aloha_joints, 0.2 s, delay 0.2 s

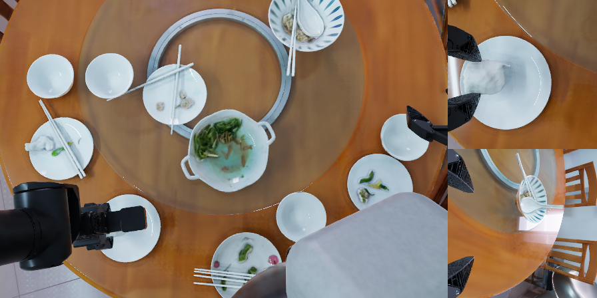R joints 18 -7 -29 -152 18 70 61, 377 -343 215, 79 21 -58, 26 -97 0, 92. L joints 37 131 -21 -134 43 21 -4, 206 398 53, 0 -1 -100, -100 1 0, 46. Camera 169 123 1002, 19 -3 -98, -14 -99 0
[0.653, 2.285, -0.361, -2.333, 0.743, 0.368, -0.066, 0.50, 0.321, -0.114, -0.498, -2.658, 0.316, 1.214, 1.056, 1.00]

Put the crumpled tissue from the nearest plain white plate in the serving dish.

[0.752, 2.424, -0.031, -2.274, 0.983, 0.500, -0.069, 0.39, 0.321, -0.114, -0.498, -2.658, 0.316, 1.214, 1.056, 1.00]
